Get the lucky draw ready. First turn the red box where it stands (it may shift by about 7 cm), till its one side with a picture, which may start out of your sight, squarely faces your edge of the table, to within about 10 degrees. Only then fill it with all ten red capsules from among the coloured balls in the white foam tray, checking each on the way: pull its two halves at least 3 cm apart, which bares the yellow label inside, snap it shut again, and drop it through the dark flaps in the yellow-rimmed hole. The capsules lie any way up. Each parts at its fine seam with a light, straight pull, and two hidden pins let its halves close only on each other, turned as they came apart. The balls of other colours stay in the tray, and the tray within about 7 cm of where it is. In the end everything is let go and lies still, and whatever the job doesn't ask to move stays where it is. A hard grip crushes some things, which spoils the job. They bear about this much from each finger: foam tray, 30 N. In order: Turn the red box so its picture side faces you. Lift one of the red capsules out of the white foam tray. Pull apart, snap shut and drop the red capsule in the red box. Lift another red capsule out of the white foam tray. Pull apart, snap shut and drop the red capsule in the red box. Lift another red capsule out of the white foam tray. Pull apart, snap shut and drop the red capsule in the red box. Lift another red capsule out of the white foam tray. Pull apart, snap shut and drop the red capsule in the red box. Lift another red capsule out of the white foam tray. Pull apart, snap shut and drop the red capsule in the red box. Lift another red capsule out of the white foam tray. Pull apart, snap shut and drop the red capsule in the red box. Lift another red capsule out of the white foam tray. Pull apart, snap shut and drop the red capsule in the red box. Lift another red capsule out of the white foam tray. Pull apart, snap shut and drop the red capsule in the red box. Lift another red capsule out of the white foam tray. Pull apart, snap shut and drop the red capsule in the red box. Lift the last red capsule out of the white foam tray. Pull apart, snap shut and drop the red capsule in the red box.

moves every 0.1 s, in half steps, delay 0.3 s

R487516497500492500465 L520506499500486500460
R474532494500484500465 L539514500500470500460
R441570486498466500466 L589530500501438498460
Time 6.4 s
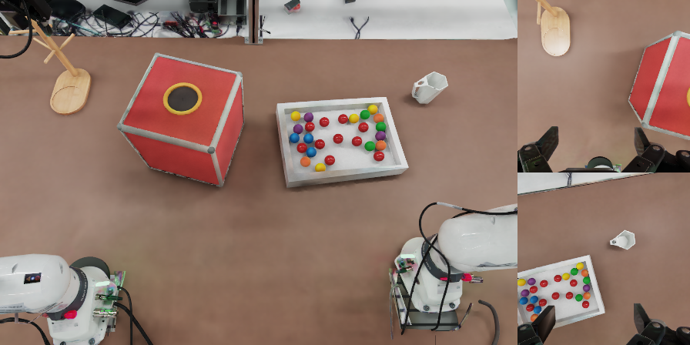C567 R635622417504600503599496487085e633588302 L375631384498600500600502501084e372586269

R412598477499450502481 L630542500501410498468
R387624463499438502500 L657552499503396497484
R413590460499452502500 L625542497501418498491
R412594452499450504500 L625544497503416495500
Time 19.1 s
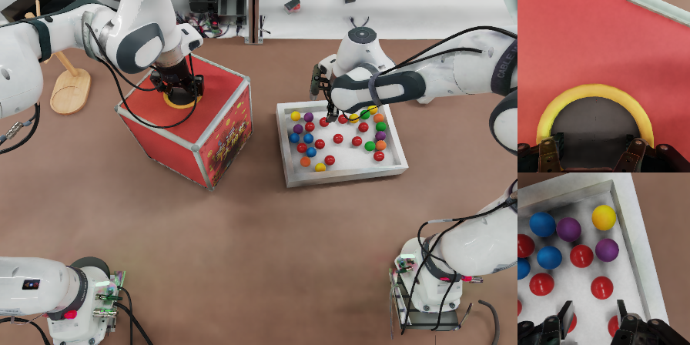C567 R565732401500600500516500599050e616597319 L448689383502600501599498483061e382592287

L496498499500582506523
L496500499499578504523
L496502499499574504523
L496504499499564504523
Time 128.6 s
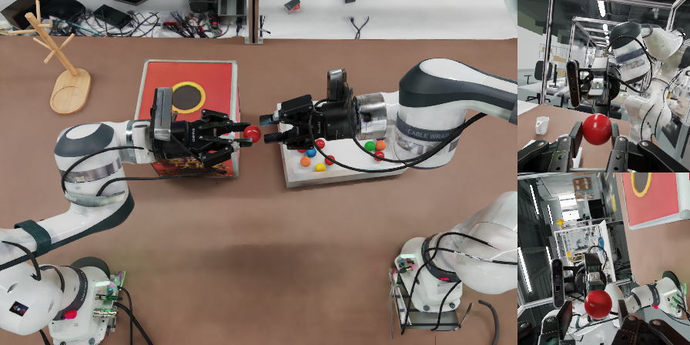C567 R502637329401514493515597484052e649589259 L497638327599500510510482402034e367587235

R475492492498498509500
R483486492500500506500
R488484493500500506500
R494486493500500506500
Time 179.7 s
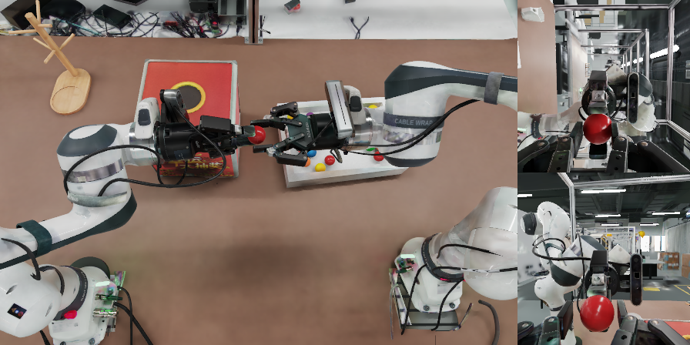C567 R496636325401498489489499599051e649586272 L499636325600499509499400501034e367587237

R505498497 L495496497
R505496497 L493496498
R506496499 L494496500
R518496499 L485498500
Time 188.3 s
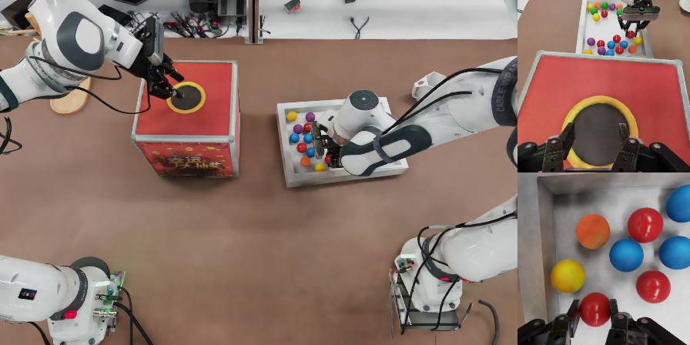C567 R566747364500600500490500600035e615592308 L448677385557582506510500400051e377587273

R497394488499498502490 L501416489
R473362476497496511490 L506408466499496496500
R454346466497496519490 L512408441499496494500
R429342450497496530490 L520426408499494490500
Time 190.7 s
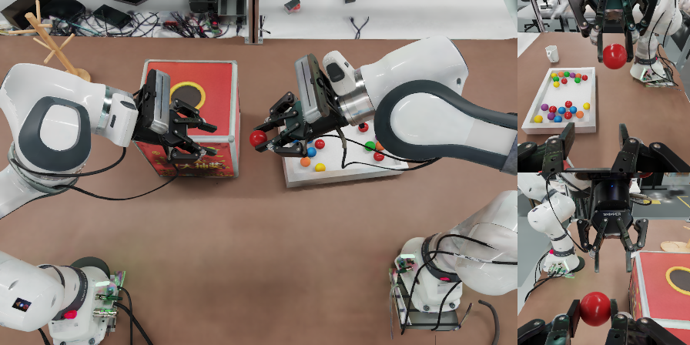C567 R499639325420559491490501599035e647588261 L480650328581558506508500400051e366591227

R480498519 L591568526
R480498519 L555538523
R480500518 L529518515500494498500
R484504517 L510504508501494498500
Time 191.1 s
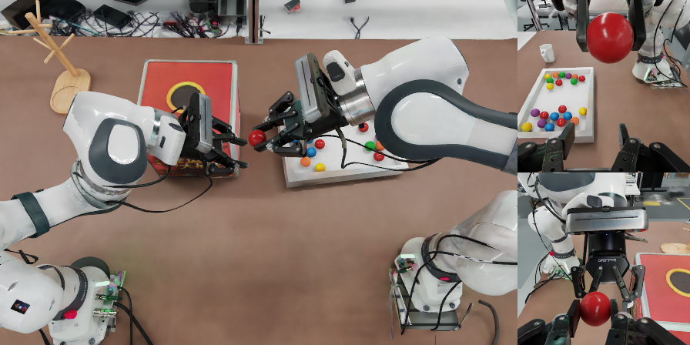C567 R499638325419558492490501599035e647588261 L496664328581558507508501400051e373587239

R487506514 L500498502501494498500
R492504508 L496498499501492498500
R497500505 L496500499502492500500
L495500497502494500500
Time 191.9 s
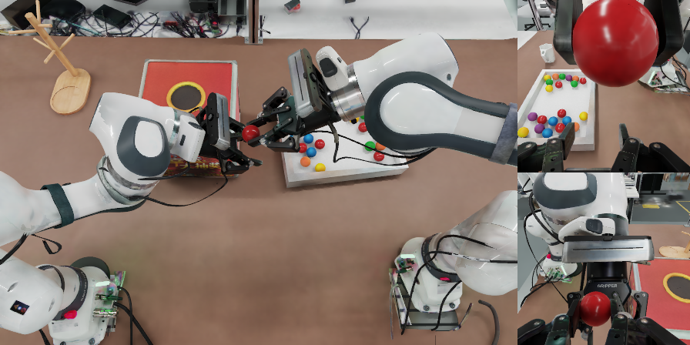C567 R496638327418557492490500599035e644587264 L502667331582557507510499400051e378585248

R505500495 L493498498
R505500495 L496494499
R505500497 L496494499
R505500497 L498496499
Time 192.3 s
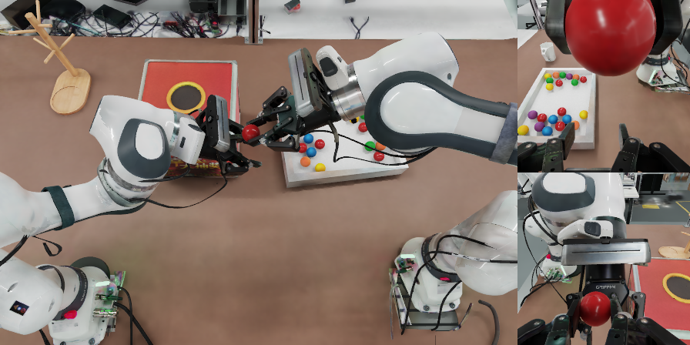C567 R496638327418557492490500599035e644587264 L502668330582557508510499401051e377585248

R507500496
R505500497
R505500497
R505500497
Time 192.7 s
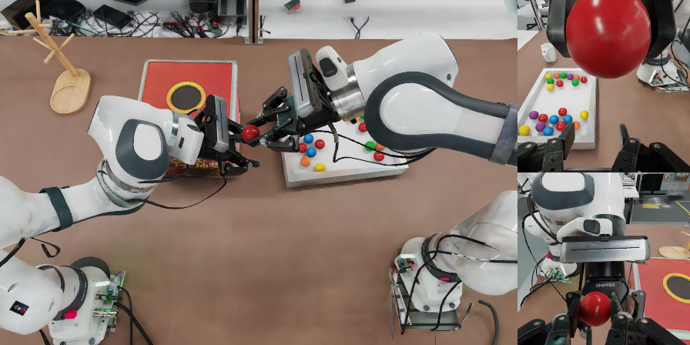C567 R496638327418557492490500599035e644587263 L501668330582557508510500401051e377585247

R505502497
R505504497
R505504497
R504502499
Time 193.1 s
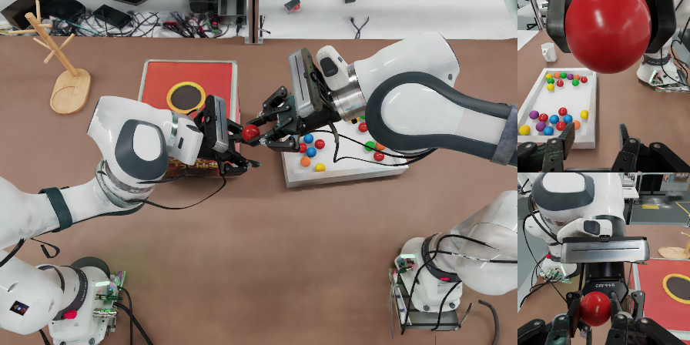C567 R496638327418557492490499599035e644587263 L501668330582557509510500401051e377585247

hold
hold
hold
hold
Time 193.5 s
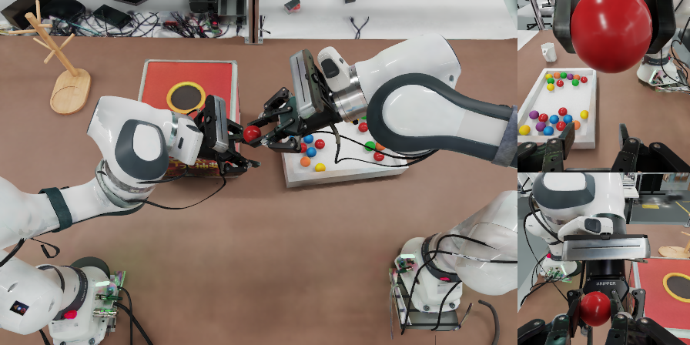C567 R497638327418557492490499599035e644587263 L501668330582557509510500401051e377585247

R500500500488506503490 L506498500499500496500
R500500500477512506490 L511498501500500492500
R500500500452526512490 L519496503501502481500
R500502502430538518490 L528496503504502474500
R503502503412546520490 L534498506505502470500
R505502505401548523490 L539500509504502468500
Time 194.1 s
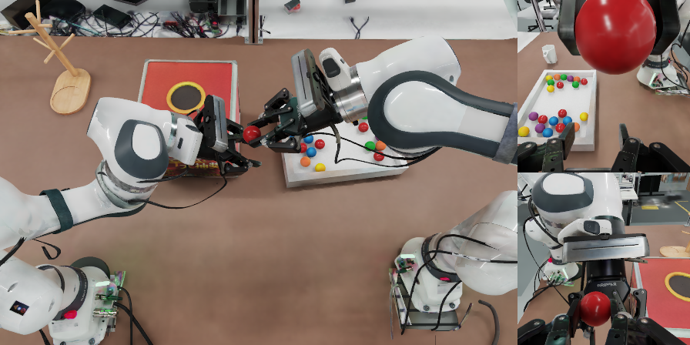C567 R496638326417554491493506600035e645587263 L502667330583555509511499401051e377585247

R506502500394544523490 L544502510504502466500
R505502497390540522490 L545502513503502464500
R505502495390532522490 L541502514504502466500
R504502493392528521490 L539502517504502468500
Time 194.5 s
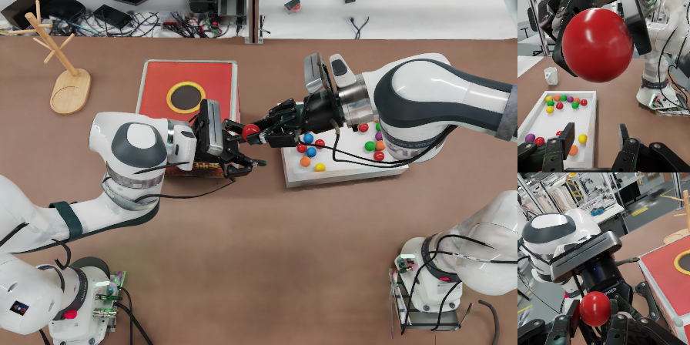C567 R496638327408539489510548587035e645587263 L506664329592539510511500401051e378585248

R502504493411520516490 L531504517502502475500
R502508493431514511490 L523506517501500481500
R500508492456506505490 L514510515499500490500
R500506492474502503490 L509512512
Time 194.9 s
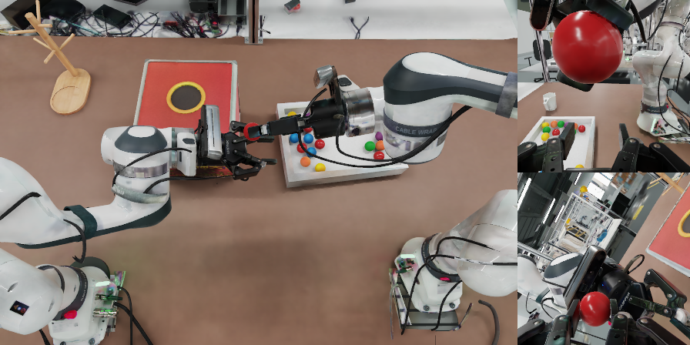C567 R496637328402520490513587547035e647587265 L512661330597520510510500401051e380585253

R498506492485500500490 L507514511
R498506492489500499490 L504514509
R498508492491500498490 L504516509
R498508492493498498490 L504514509
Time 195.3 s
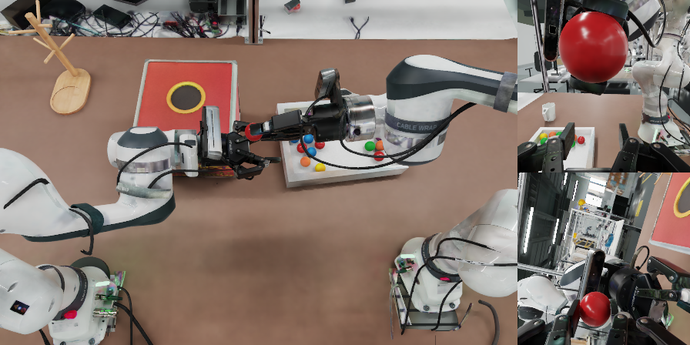C567 R497637328401513491510596527035e647587266 L514661330599513510510500400051e381585256

R499508494495500497490 L506512507
R500508498 L505506505
R499508502 L507500502
R499506502 L504498501
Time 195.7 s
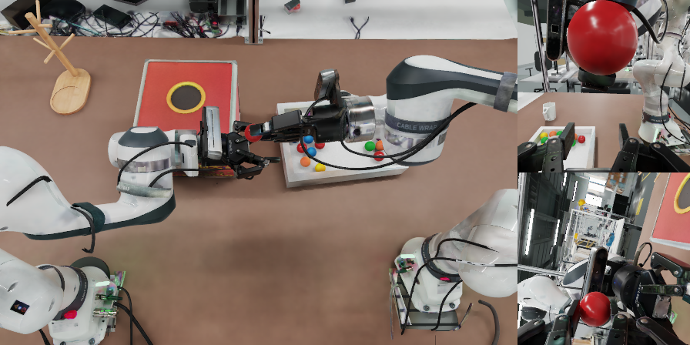C567 R497637327401512490510597524035e648587266 L513662331599514510510499401051e381585257

R499504504 L504496499
R499502502
hold
hold
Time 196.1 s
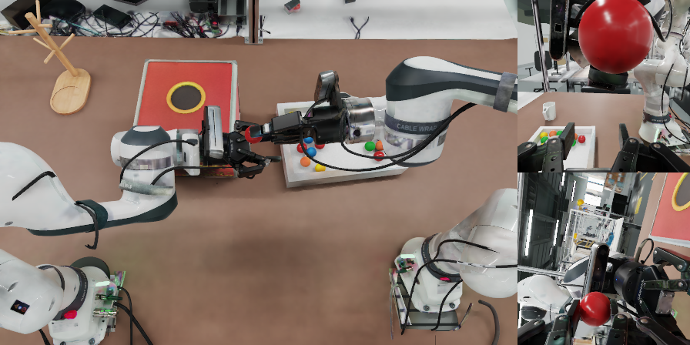C567 R497638327401513490510597523035e648587267 L514662332599513510510499401051e382585259

hold
hold
hold
hold
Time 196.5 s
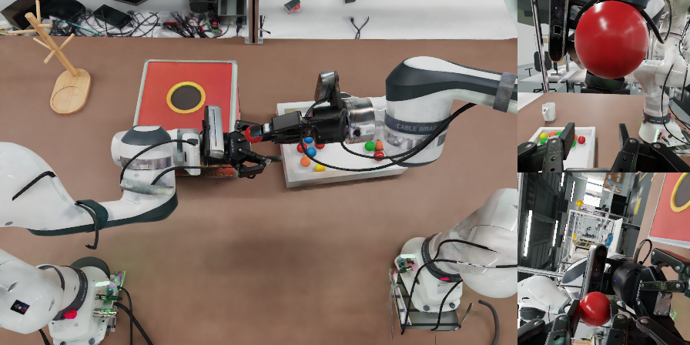C567 R497638327401513491511597523035e648587267 L514662332599513510510499400051e382585259

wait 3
R496500501501496506490 L477494500506502499500
R496498501505492511490 L458488498510506498500
R496498501509482529490 L412468496521512493500
R497502505517474541490 L371448487530520488500
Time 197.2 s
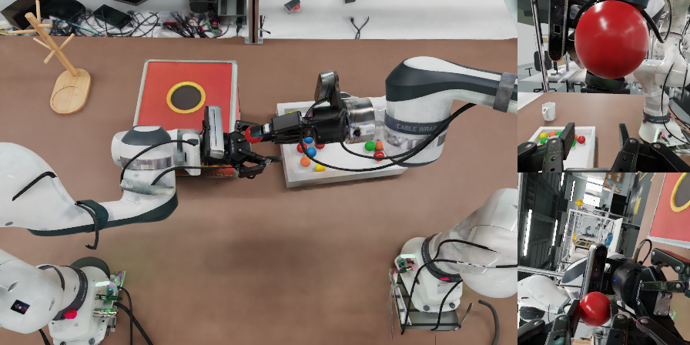C567 R497638327401513491511597523035e648587267 L514662332599513510510499400051e382585258

R500510515520470555490 L346416477537526484500
R500516523522470562490 L338392465543528483500
R496516526520472561490 L380382452541526483500
R495514528518476555490 L424384445538524486500
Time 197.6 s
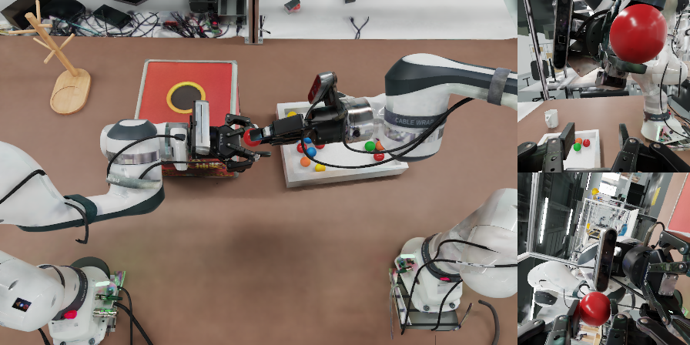C567 R496636323402502480496596528035e646586270 L506659334599509506505509400051e379585255

R490508527514486540490 L480416445527520491500
R489502523513492528490 L515448453517516496500
R492496518511496518490 L532476463510512498500
R500488515509498512490 L542490471504510499500
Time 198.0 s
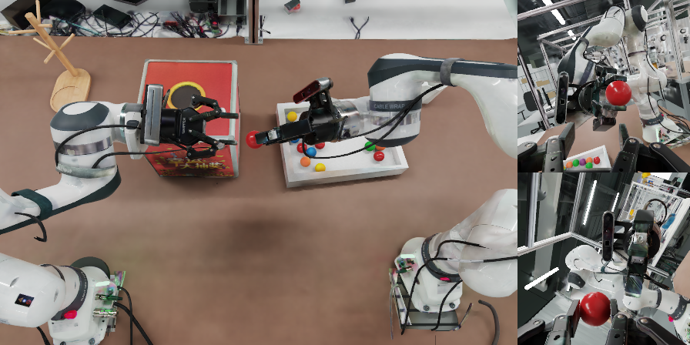C567 R497638324410478464466588532035e634585282 L490642333600501496496528404051e373586243

R506488515507502511490 L538496478502506500500
R508490516506502509490 L534500487
R510492514504502509490 L523500494
R508496515504502507490 L518502498
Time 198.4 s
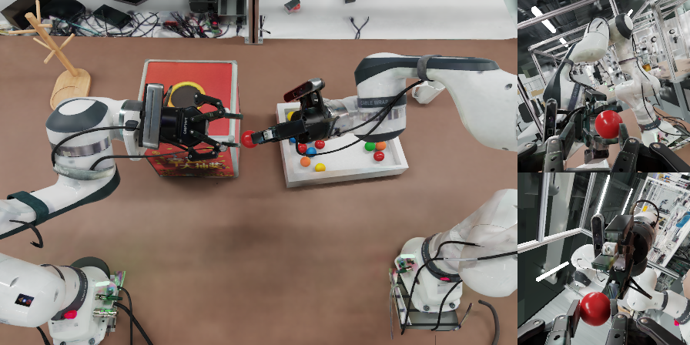C567 R495639324412474460459586532035e627585287 L493638328600500492492534406051e372586240

R505500511 L512500499
R501504506 L512500499
R498504500 L510500498
R498502499 L510500498
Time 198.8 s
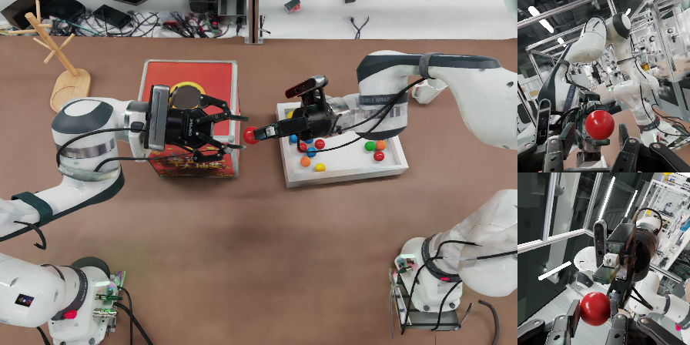C567 R496637326413472460457583534035e627585288 L496638327600501491491535407051e373586240

L508500498
L504500501
L500498502
L499498502
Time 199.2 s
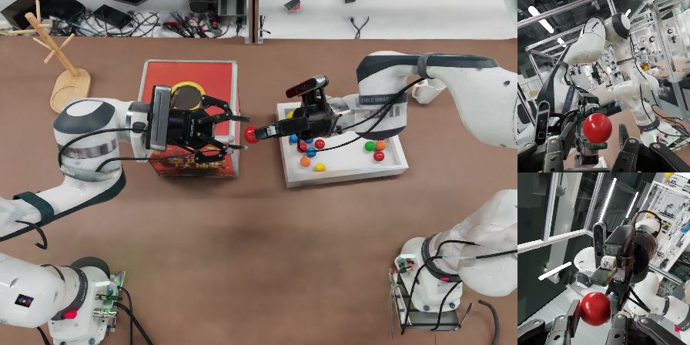C567 R496638326413471460456583535035e626585288 L497638327600501491491534407051e373586241

hold
hold
hold
L498498499500500500460
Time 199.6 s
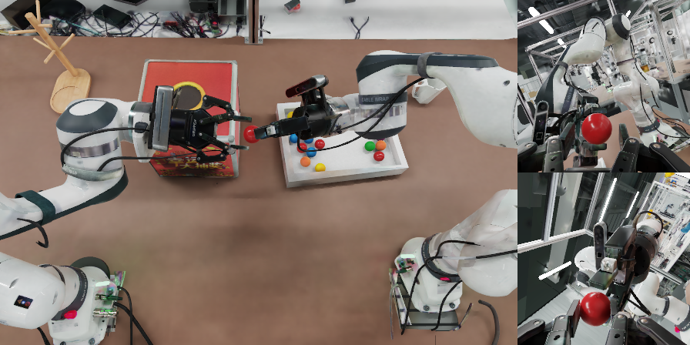C567 R496638327413471460456583535035e626585288 L497638327600500491491534406051e373586242

L498498499500500500460
L498498499500500500460
L498498499500500500466
L498498499500500500466
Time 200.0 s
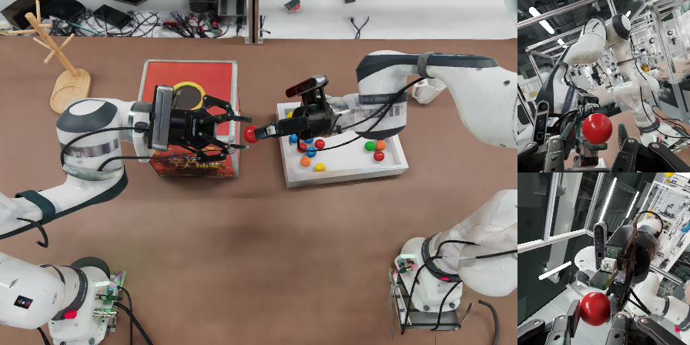C567 R496638327413471460456583535035e626585288 L497638327600500491491534406042e373586242

L498498499500500500466
R500500498500500500518
R500500498500500500518
R500500498500500500518
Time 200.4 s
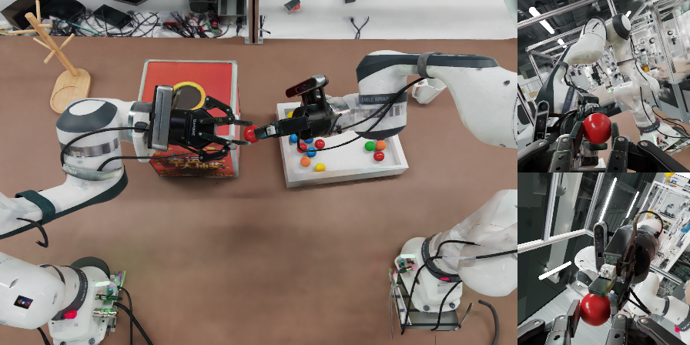C567 R496638327413471460456583535035e626585288 L497638327600500491491534406033e373586242

R500500498500500500513
hold
hold
hold
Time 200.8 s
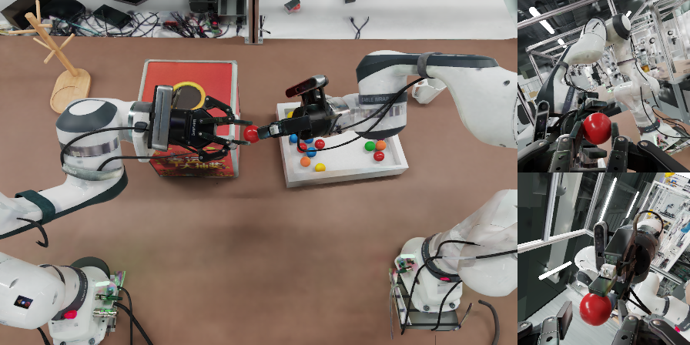C567 R496638326413471460456583535052e626585288 L497638327600500491491534406033e373586242

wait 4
R507504504499504496500
R517506508499508494500
R534508512495522487500
R552506511491534480500
R559494504486552470500
R561490495480566462500 L501498496
R549484483480568462500 L502498493
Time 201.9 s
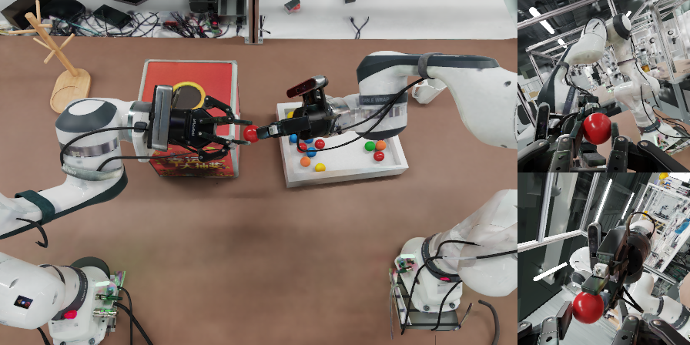C567 R496640328411474463461584537053e629585286 L497638328600500491492534406033e373586242

R537482474481562466500 L504498491
R519484477484542477500 L503500495
R498492486488528485500 L501504498
R490502502490516492500 L502506500
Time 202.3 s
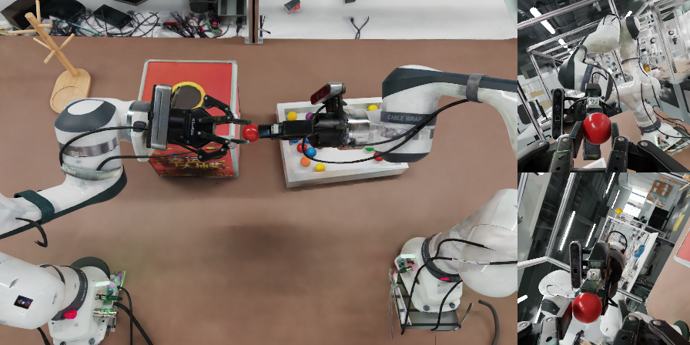C567 R499639329401491493489591539053e644586271 L497637328600499491492534406033e372586242

R483504515491510498500 L500506500
R486504518492508500500 L500506502
R490506519494506500500 L499506502
R492506517496506499500 L499504502
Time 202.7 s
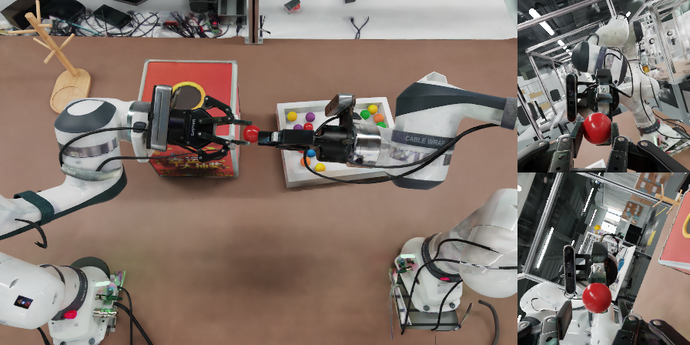C567 R499637325400499507502593537053e652588262 L497637327600499490491534407033e372586242

R494504516496506499500 L499504502
R495502514496506499500 L500504502
R495502514496506499500 L501502504
R495502512
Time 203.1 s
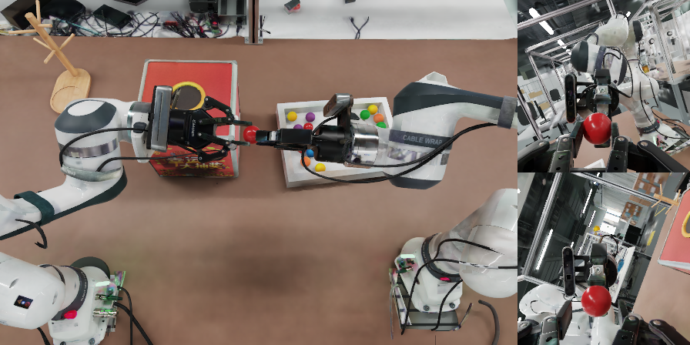C567 R498638325400500507502593536053e651588263 L497637327600499490491534406033e372586242

R496502509
R498502507
R500500506
hold
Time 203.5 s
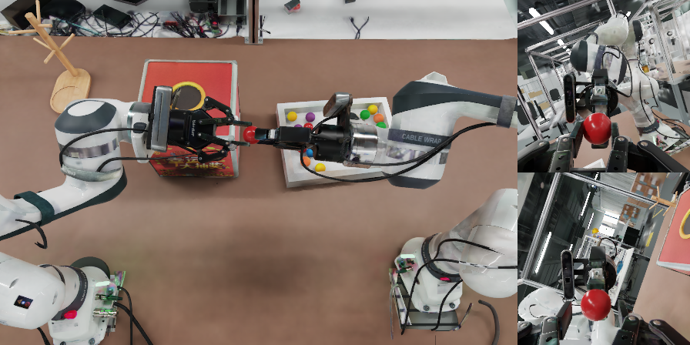C567 R498638326400500509503594534053e651588263 L497637327600500490491534406033e372586242

hold
hold
hold
R501500498500500502460
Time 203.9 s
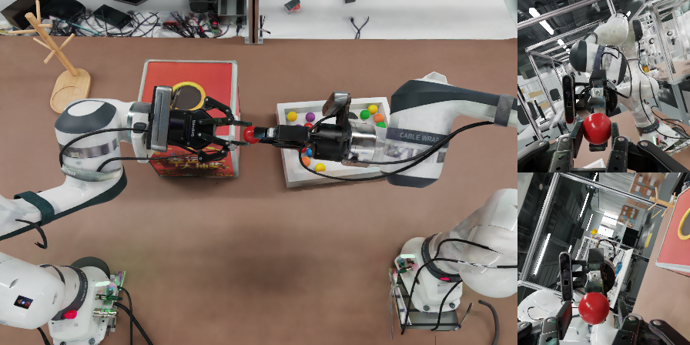C567 R498638327400500510504594534053e650588263 L497638327600500490491534406033e372586242

R501500498500500502460
R501500498500500502460
R503500497502500500464
R503500497502500500467
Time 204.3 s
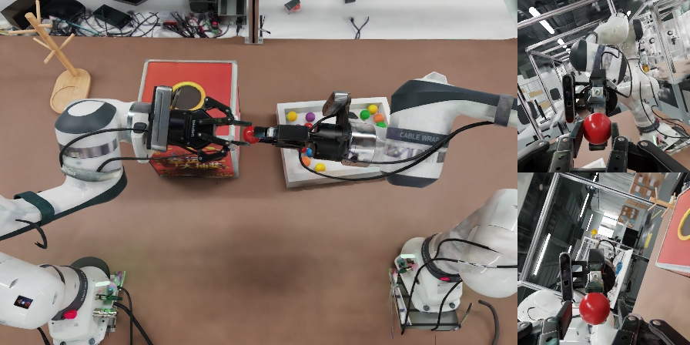C567 R498638327401500510504594534045e650588263 L497638327600500491491534406033e372586242

R503500497502500500467
R503500497502500500467
hold
hold
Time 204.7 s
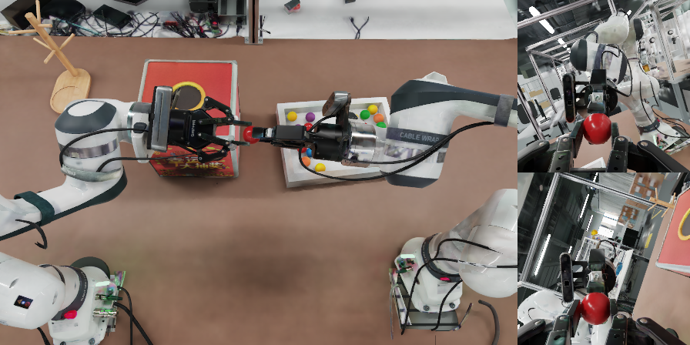C567 R497638327401500510503594534034e650588263 L497638327600500491491534406033e372586242

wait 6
R501502498
R501502498
R508502500500502498490 L493502504500498502490
R516502504499506496490 L485502508501492504490
R520502507499510494490 L478504512500490506490
R525504510499512494490 L471504516500486508490
R528502512500512494490 L461502518500484508490
R530500513500512494490 L454500522500482508490
R530498513501510496490 L450498521502482508490
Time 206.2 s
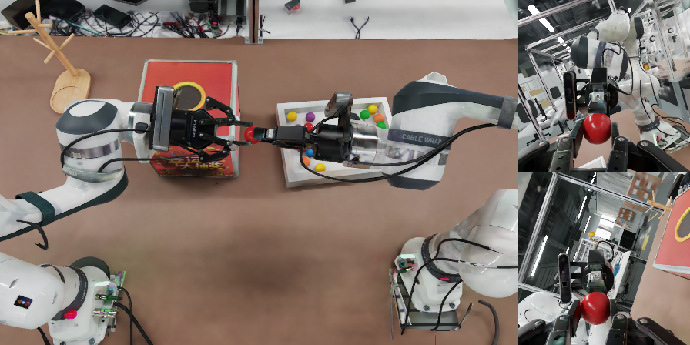C567 R498638327401502513506594534034e651588262 L497638327600501491491534406033e373586242

R525494510500508498490 L451498508501486506490
R524492513498508500490 L456504499503490505490
R522492513499506502490 L457510494501492504490
R520490514499504504490 L457512494501494504490
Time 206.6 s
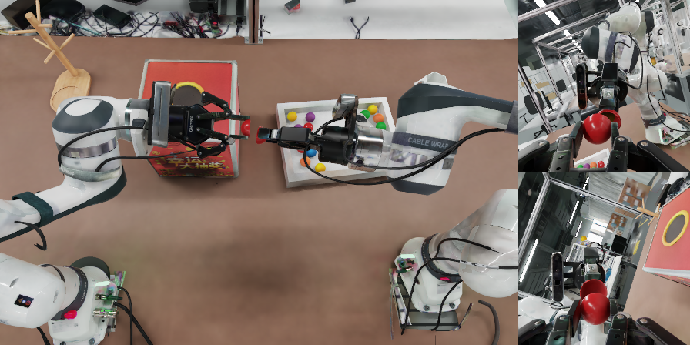C567 R501640328402507518512593534034e652589260 L495638331600504497496533406033e372586240

R520490514e508510475 L457512494501494504490
R518490512e507508478 L461510491503494503490
R513486509 L466508488503496503490
R507484504497500505490 L469508485
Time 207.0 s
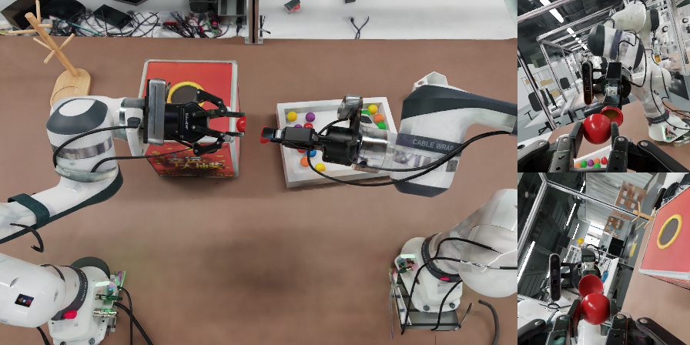C567 R504640329402508520514593534034e654590259 L493638333600505500498533406033e372587238

R504482501495500505490 L471508485
R504484501495500505490 L471508485
R505484503495500505490 L471508485
R505486503495500505490 L474506486
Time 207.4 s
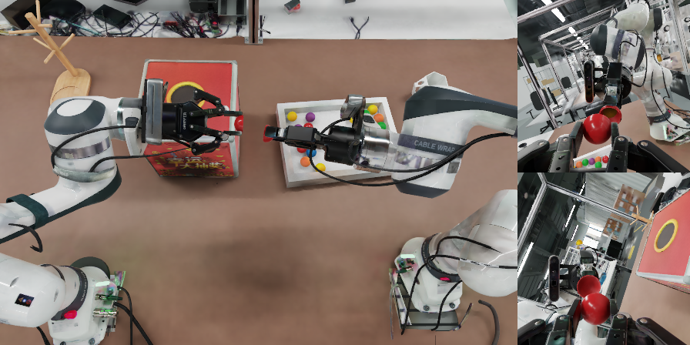C567 R505641330403508521516592535034e654590257 L492638333600505500499533406033e372587238

R502488501497500505490 L482502486
R502494500 L491500490
L499498494
hold
